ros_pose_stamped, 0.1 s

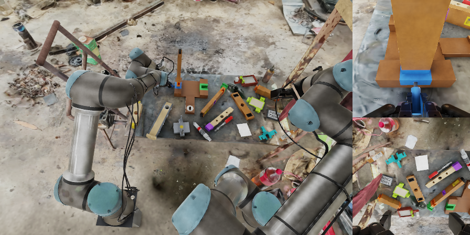R 375 -360 412, 48 0 -88, -3 100 -2, 88. L 747 118 32, 0 -61 -79, -100 1 -1, 16. Camera -135 47 1015, 54 1 -84, 6 -100 2
right_pose: {position: {x: 0.3753, y: -0.3601, z: 0.4121}, orientation: {x: -0.018, y: 0.969, z: -0.006, w: 0.248}}
right_gripper: {position: 0.0876}
left_pose: {position: {x: 0.7466, y: 0.1181, z: 0.0316}, orientation: {x: 0.666, y: -0.672, z: 0.230, w: 0.228}}
left_gripper: {position: 0.0158}

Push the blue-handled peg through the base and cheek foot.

left_pose: {position: {x: 0.7466, y: 0.1144, z: 0.0316}, orientation: {x: 0.666, y: -0.672, z: 0.230, w: 0.228}}
left_gripper: {position: 0.0001}
